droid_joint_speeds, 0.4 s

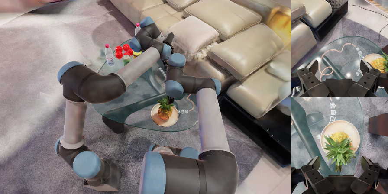R joints -192 -111 122 -102 -89 80, 354 -184 247, 1 1 -100, -100 4 -1, 85. L joints -219 -59 66 -110 -127 70, 576 -229 322, -24 -58 -78, -92 39 -1, 85. Camera -174 -28 1012, 57 -2 -82, -4 -100 -1

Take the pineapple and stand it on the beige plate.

done
